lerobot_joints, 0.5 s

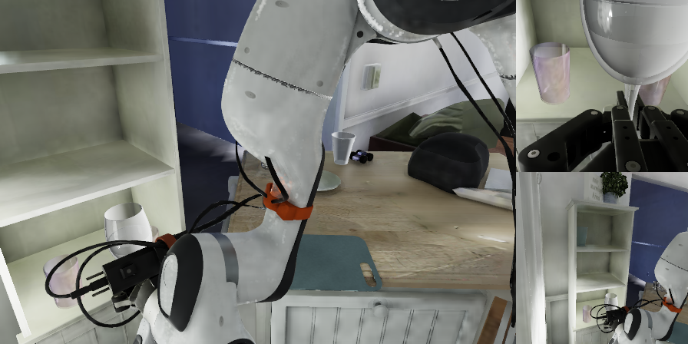R joints 26 34 8 -126 -132 115 -21, 614 241 50, 95 -17 -26, -16 -99 4, 10. Camera 87 479 496, 61 -68 -40, -74 -67 0
{"j1.pos": 25.9, "j2.pos": 33.6, "j3.pos": 8.4, "j4.pos": -126.0, "j5.pos": -131.7, "j6.pos": 114.9, "j7.pos": -20.8, "grip.pos": 11}

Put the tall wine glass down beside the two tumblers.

{"j1.pos": 24.4, "j2.pos": 45.2, "j3.pos": 5.4, "j4.pos": -111.4, "j5.pos": -137.8, "j6.pos": 117.1, "j7.pos": -18.7, "grip.pos": 0}
